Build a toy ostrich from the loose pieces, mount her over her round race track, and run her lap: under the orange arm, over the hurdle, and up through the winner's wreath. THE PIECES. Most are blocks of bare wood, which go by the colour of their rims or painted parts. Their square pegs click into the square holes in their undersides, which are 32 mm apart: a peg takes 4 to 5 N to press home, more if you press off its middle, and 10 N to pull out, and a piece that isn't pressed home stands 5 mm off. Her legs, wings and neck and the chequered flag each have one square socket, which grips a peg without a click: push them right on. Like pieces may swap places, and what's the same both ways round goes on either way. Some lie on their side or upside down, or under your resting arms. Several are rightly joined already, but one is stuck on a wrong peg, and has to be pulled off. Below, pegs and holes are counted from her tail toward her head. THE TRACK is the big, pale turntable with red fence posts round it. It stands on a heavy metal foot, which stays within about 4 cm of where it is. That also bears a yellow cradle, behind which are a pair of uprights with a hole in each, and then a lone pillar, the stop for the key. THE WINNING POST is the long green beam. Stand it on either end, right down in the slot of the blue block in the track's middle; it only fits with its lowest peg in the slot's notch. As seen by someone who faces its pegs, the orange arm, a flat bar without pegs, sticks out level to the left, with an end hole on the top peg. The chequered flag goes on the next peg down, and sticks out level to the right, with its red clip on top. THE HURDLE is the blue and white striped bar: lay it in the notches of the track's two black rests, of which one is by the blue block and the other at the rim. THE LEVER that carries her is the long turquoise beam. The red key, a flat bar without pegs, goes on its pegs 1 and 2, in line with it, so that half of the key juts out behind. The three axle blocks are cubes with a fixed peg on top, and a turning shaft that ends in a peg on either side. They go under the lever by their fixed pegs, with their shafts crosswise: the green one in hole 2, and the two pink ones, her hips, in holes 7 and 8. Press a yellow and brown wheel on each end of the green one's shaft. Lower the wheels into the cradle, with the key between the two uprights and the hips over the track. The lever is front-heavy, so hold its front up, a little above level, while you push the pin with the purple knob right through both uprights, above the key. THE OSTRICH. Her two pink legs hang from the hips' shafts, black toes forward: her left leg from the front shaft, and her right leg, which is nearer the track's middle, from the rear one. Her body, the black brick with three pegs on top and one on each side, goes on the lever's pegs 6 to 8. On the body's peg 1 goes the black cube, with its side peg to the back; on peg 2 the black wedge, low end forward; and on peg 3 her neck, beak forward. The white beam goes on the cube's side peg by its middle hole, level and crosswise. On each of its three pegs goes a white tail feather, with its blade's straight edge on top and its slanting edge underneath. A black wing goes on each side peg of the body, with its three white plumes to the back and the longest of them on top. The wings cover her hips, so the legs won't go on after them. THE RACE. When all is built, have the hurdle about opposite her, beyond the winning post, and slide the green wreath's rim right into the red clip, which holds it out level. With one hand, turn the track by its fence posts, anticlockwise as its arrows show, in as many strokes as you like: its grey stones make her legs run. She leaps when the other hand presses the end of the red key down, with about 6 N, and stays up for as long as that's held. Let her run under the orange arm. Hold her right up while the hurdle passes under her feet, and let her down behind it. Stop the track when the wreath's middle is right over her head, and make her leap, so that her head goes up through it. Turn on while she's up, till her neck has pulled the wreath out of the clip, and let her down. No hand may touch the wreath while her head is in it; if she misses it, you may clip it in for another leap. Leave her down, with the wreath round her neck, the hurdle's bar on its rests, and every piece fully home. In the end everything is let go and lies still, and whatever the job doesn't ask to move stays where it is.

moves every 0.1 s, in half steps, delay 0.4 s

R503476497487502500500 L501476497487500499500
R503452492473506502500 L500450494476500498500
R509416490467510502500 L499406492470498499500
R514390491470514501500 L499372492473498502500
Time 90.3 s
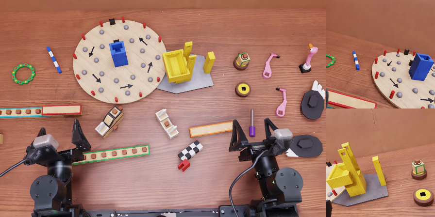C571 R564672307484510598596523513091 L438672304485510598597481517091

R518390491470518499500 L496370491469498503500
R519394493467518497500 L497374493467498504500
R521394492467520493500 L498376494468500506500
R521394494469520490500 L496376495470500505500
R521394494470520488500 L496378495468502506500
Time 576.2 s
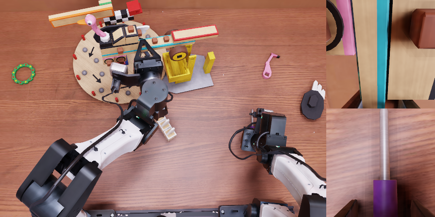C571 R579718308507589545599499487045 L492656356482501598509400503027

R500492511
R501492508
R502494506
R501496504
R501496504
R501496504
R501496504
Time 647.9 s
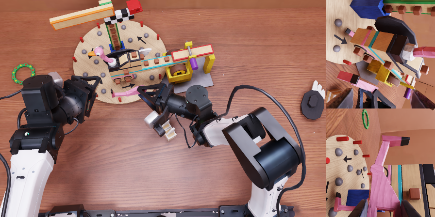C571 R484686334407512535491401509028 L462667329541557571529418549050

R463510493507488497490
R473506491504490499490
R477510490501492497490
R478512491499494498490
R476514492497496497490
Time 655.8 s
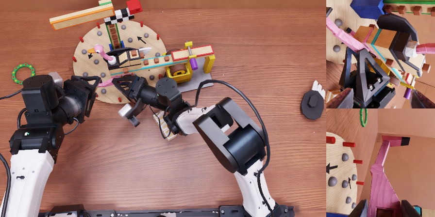C571 R468690342408511539487401496028 L462667329541557571529418549050

R505490524505506502490
R503490520504502500490
R501494515
R499494509503500501490
R500498504503498501490
R497500499502496499490
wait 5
R500500500502496499517
R499500498502496499517
R499500498502496499514
hold
hold
hold
R516486481
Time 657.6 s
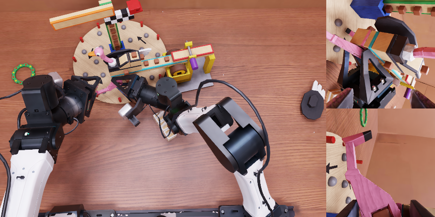C571 R468690342409511539487401496043 L462667329541557571529418549050

R531474463503496501500
R555450436
R571416422504498505500
R561418436491502505500
R547446455474508505500
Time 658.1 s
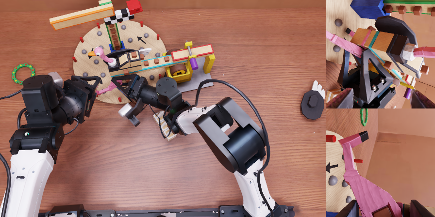C571 R470692341409512539486401498043 L462667329541557571529418549050

R537484467458512503500
R536502470450516504500
R533500475451518506500
R534496477449522506500
R532498477449524506500
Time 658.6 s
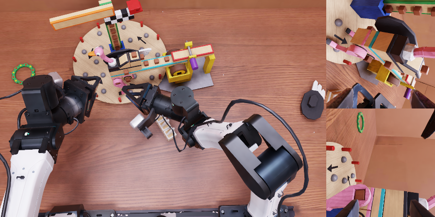C571 R479682329409516538486401507043 L462667329541557571529418549050

R531500475451524506500
R531502473451526506500
R531504473451526506500
R531504473451528506500
R531504473453528505500
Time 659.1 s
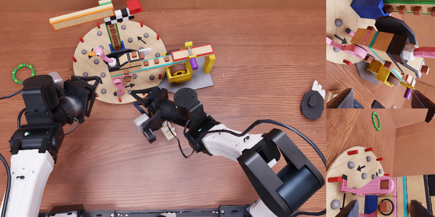C571 R485683326414529541489409540043 L462667329541557571529418549050

R529502474453530505500
R527500475455530506500
R524494478457532505500
R523488483460534507500
R522482485462536508500
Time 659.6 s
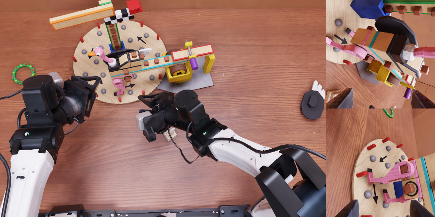C571 R490686322421544543497427569043 L462667329541557571529418549050

R519476488465536509500
R519478488464538507500
R518480487464538507500
R520482486466540506500
R520482486468540506500
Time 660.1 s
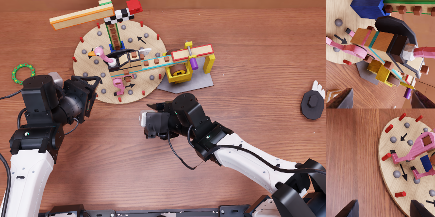C571 R495689317431559542511451586043 L462667329541557571529418549050

R521484488469542503500
R521484488469544503500
R521484488471546502500
R523484487474546504500
R522486485475546501500
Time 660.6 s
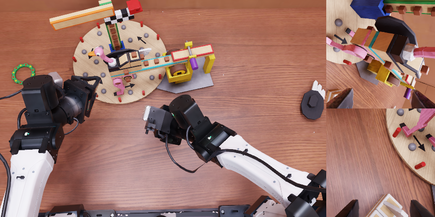C571 R501691312443572539530475592043 L462667329541557571529418549050

R524488485476548498500
R522492485478550498500
R525498486479550495500
R527506486479552491500
R529514485481552488500
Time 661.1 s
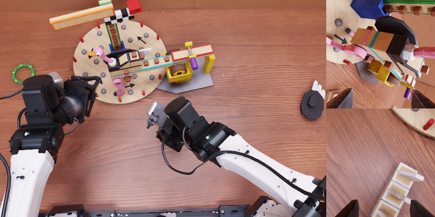C571 R507693307459585533555494583043 L462667329541557571529418549050

R524524489483548489500
R521528494488544490500
R516524498493536492500
R511514500496526495500
R507510502500516496500
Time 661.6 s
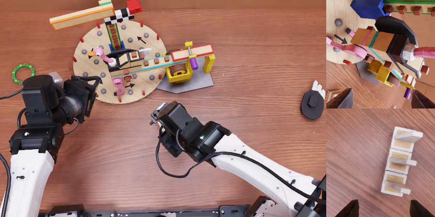C571 R512697302476593529576500565043 L462667329541557571529418549050

R505512502501510497500
R505514502501506497500
R505518502
R507522502
R510522498
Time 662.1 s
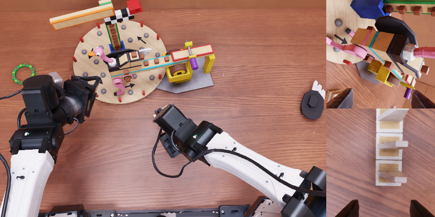C571 R513700302482594528584500555043 L462667329541557571529418549050

R515520494
R516518492
R516518492
R516518492
R516518492
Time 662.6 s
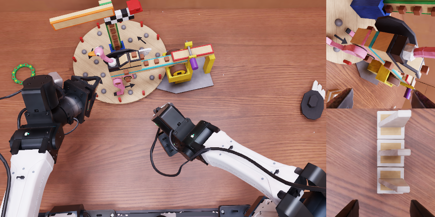C571 R512701303481594529584500554043 L462667329541557571529418549050

R516518492
R517516494
R513512495
R511510496
R511510496
R511510496
R509508496
R509508496
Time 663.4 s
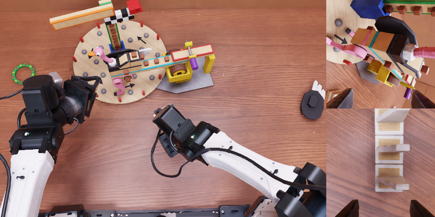C571 R513703303482594529584500554043 L462667329541557571529418549050

R507506497
R507506497
R507506497
R506506498
R506504498
R506504498
R506504498
R506504498
R506504498
R504504499
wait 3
R502500499500500500518
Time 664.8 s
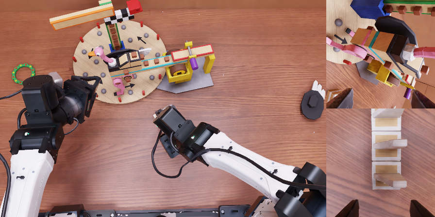C571 R514703302483594529585499553043 L462667329541557571529418549050

R502500499500500500518
R500500500500500500508
hold
hold
hold
hold
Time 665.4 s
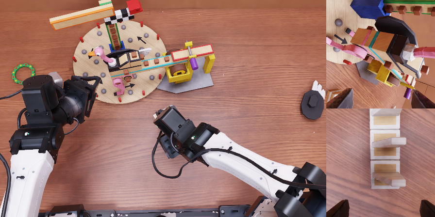C571 R514704302483594529585499553061 L462667329541557571529418549050

hold
R498514505
R496530512
R501532508
R503534503496498495500
R500528506
R501528508
R504526505
R504522505
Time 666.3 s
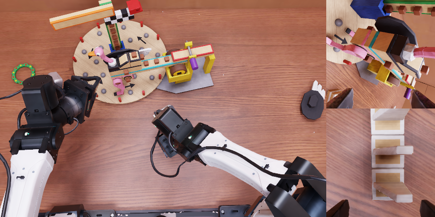C571 R512708304483594529585499553061 L462667329541557571529418549050

R504520505
R504520505
R504522505
R504520505
R507514502
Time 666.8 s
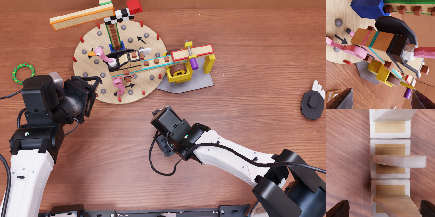C571 R511712305483594530585499553061 L462667329541557571529418549050

R507508502
R507504502
R505504502
R505504502
R505504502
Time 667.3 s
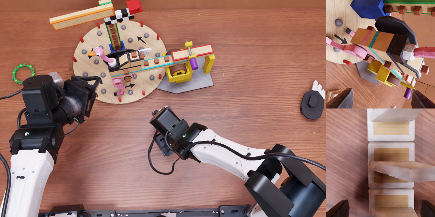C571 R511714306483594529585499553061 L462667329541557571529418549050

R504504500
R504504500
R504504500
R504504500
R504504500
R504504500
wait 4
R499502498500500500460
R497500499500500500460
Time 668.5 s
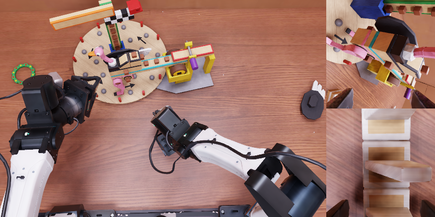C571 R512715306484594529584498554061 L462667329541557571529418549050

R497500499500500500460
R497500499500500500470
R497500499500500500470
R497500499500500500470
hold
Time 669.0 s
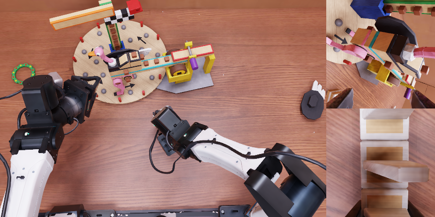C571 R512715306484594529584498554031 L462667329541557571529418549050

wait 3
R493470505503500503490 L495490493493504503519
R489442511505500507490 L491482486483508506519
R483416517508500510490 L488460492485512510509
R458388531520490520490 L483418494487520511500
R433372542533480530490 L480398482482528513500
R423380544539472530490 L483390483483536511500
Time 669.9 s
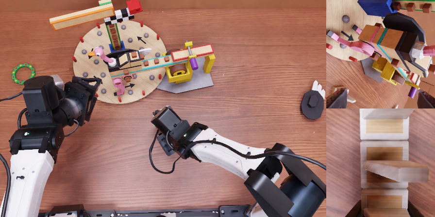C571 R513714306485595528584497554031 L461670325541565564530424558068

R421398540541466529490 L486394490488540507500
R421410534541464525490 L500440506490542502500
R425416528541464523490 L514478520493544498500
R429424527540466521490 L526502522501532497500
R430434524539466519490 L529504521512520498500
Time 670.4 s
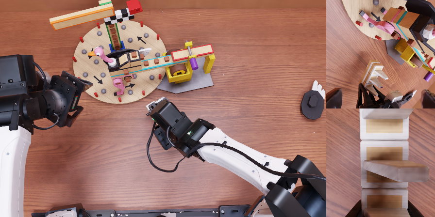C571 R503699313469585542578498562031 L457654317544582536544445571068

R434444523540468515490 L526492514514510497500
R434456518538468511490 L522494500507506495500
R438464517537470507490 L515492499504504494500
R444464515534474506490 L513490500504504494500
R452464509528478507490 L513492500504504494500
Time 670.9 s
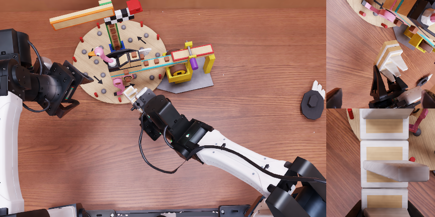C571 R489686322448564557567489574031 L458655320548583528555447565068

R456464508528480507490 L513492500504504494500
R458462507529482508490 L513492500504504494500
R459466505526482507490 L513490500504504494500
R468474499520484503490 L513490500504504494500
R471480498523486504490 L511492500503504497500
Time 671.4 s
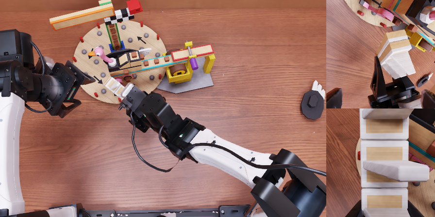C571 R480682326439549562559477577031 L459655320548583528555447565068

R471476498529486508490 L510492498
R474484495528486507490 L508492499
R480498493532486505490 L508492499
R482496492539486507490 L508492499
R488500490543486505490 L508492499
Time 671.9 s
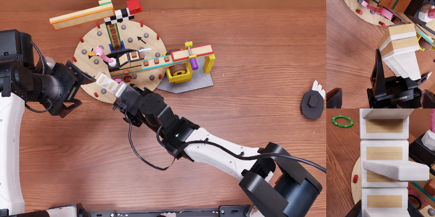C571 R474676330431531566556466575031 L459655320549583528554446564068

R493506488544488503490 L508492499
R496508491539492500490 L508494499
R500508496533494498490 L506494500
R499504496520496497490 L504496500
R498500494511496496490
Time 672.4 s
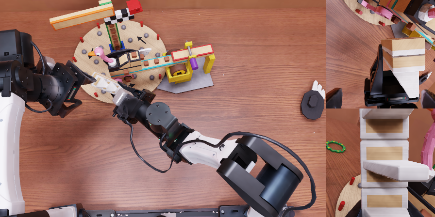C571 R472674330426505567556450566031 L459655320549582528555446564068

R498492494506496500490
R498490494504496500490
R498494494
R498494494
R498494494
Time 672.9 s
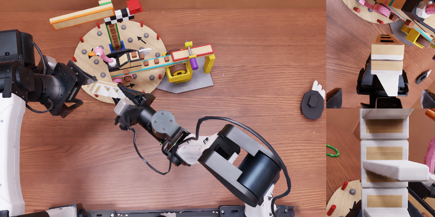C571 R472676330425498566555443561031 L460654320550582528555445563068

R499494496
R499494496
R499494496
R499494496
R499494496
R499494496
R499494498
R500494500
R500494500
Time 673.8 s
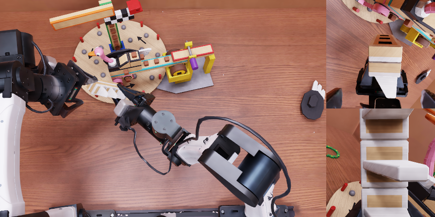C571 R472676330424498565554442561031 L460654320550582528555445563068

R500494500
R500494500 L507514508
R500494500 L517530517
R500494500 L523550517495498498500
R500494500 L521560511490496495500
R500494500 L513548506489496498500
R500494500 L511544502487496499500
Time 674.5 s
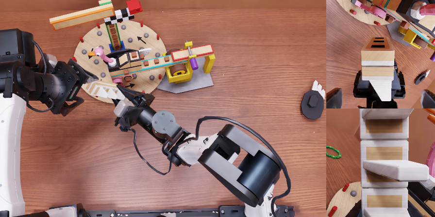C571 R471676329424498565554442561031 L462655322550581531556442560068

R500494500 L512544504487496500500
R500494500 L510548505487496500500
R500494500 L506548504485496501500
R500494500 L503548503485494501500
R500494500 L499542503485494501500
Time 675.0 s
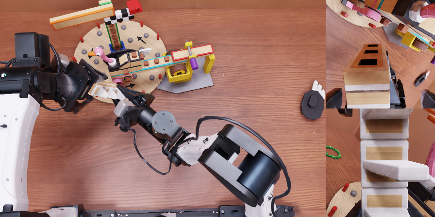C571 R471676329424498565554442561031 L466660325552580531555441559068

R500494500 L501540502488494502500
R500494500 L503538503491496504500
R500494500 L507540502493496503500
R500494500 L503536501491496504500
R500494500 L497532497491494504500
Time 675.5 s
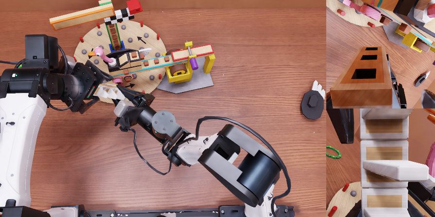C571 R471676329424498565554442561031 L468663326552579531554441559068

R500494500 L493526498491494504500
R500494500 L492526497491494504500
R500494500 L492524497491494505500
R500494500 L492524497491496505500
R501494502 L491524499491496505500
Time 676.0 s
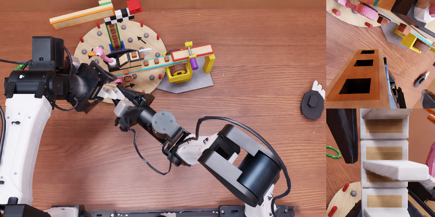C571 R471676329424498565554442561031 L470666327553579531554440559068

R500494500 L491522499491496505500
R500496500 L491522499491496505500
L491522499493496505500
L491522499493496505500
L491522499491496505500
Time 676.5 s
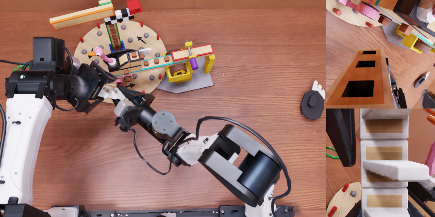C571 R472675329424498565554442561031 L470666327553579531554440559068

L491522499491496505500
L491522499493496505500
L489528498493496505488
L489534498491496505488
L490526497491496505494
L491516499493496505500
L491516499493496505500
L491516499493496505500
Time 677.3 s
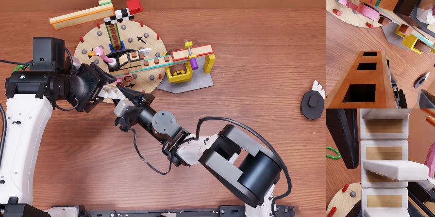C571 R472675329424498565554442561031 L470667327553579531554441560057

L491516499493496505500
L491516499493496505500
L491516499493496505500
L493514498493496505500
L494514500493496503500
L496510501
L498510501
L498506501
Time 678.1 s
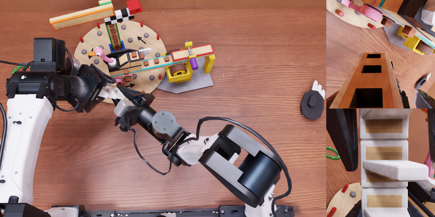C571 R472675329424498565554442561031 L469667326552580531554442560057

L498506501
L498504501
L498504501
L498504501
L498504501
L498504501
L499504503
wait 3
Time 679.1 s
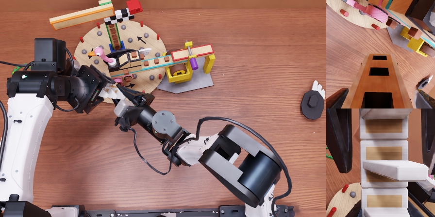C571 R472675329424498565554442561031 L469668326551581529554443562057

hold
L501498502502500499460
L501498502502500499460
L500498500502500499466
L500498500502500499470
L501498502502500499470
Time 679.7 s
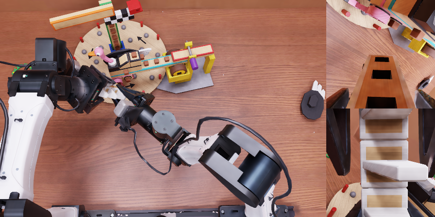C571 R472675329424498565554442561031 L469669326551581529554444563035

L501498502502500499470
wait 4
R500500500500500500529
R500500500500500500529
R500500500500500500523
hold
hold
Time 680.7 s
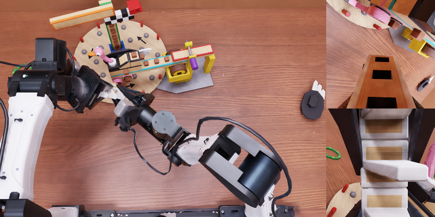C571 R472675329424498565554442561035 L469669326551581529554444563031

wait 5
R520490484501500504500
R539476468504500505500
R565484463499504503500
R578496469493506498500
R583514475489508493500
R585522487482512492500
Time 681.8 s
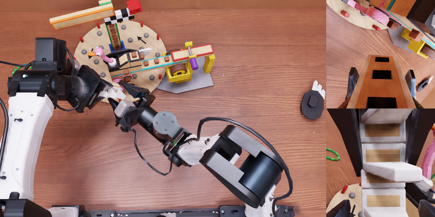C571 R475672326424495565555442560058 L469669327551581529554444563031

R586528495477514490500
R589526503475516490500
R561516503482512496500
R560518501480512497500
R568528500474514495500
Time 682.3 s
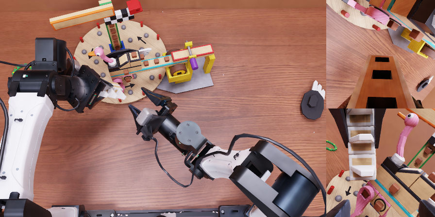C571 R491673323428504570556443560058 L469669327551581529554444563031

R582530503474518493500
R582522503475520497500 L499474498507498508490
R582526503473522497500 L501448497516496513490
R575526502473520497500 L500434500522494518490
R577522505474522499500 L498418505526490522490
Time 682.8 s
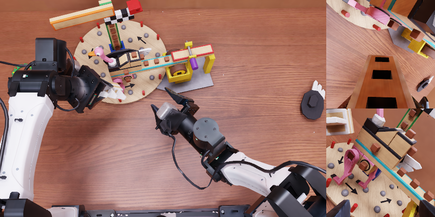C571 R507675325438518576560448561058 L469669326551581529554444563031

R579518506474524499500 L494410513529484525490
R567512507479520501500 L492420514526484524490
R564504510482522503500 L493426520528480524490
R569502513480524503500 L497428525531478525490
R557496515482522504500 L497436527529480521490
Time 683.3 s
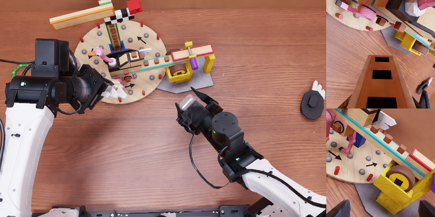C571 R525678326453534581567454558058 L471659325544581539558441556031

R558490519486524508500 L503448535532478518490
R566496516481526507500 L512462543534476517490
R559500514483524506500 L511480534527478515490
R557498515483524506500 L513504536522474513490
R563506515481526505500 L518514549525472510490
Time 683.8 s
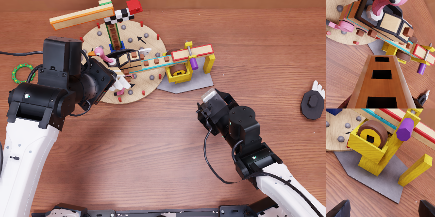C571 R542681327470548582577462551058 L475647330531574559562437547031

R554506514483524506500 L518514542521474509490
R557510515481526507500 L516524543517472506490
R565520514475528507500 L522530554521470505490
R556522513477524507500 L518534547517472504490
R557518515479526508500 L518534542516470503490
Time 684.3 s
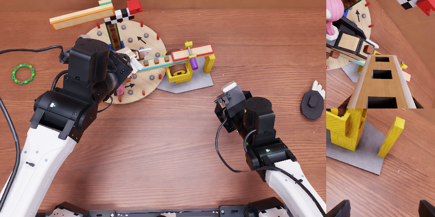C571 R555683329483558580585467541058 L483644337525562574560430538031

R563514515478528508500 L520522548521466499490
R554512514481526507500 L515518539518470497490
R559510514482526509500 L512526536516468496490
R567514513480530510500 L515524539521466492490
R558514512482526509500 L513524534515470494490
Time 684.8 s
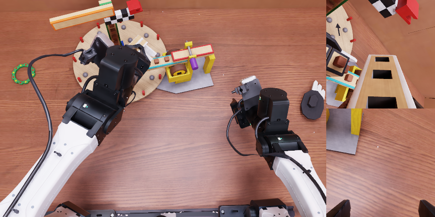C571 R569686330497570572592475529058 L492645346518545587553421530031

R558514512483526511500 L508540527512470493490
R568516511479530512500 L504540528517466489490
R558514512483526511500 L502540523514470491490
R559516514483526511500 L497558516509470490490
R566518511481528512500 L495560515514466486490
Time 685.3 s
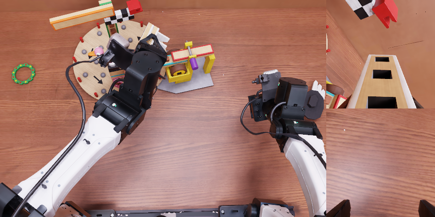C571 R584688331508579561598481512058 L499646353509527596540411522031

R560518512483526511500 L495556510511470489490
R562518511483526513500 L492572507507470489490
R568520511482528513500 L487572505511468485490
R564518512483526513500 L488568502508470486490
R564520512482526515500 L487578500506470487490
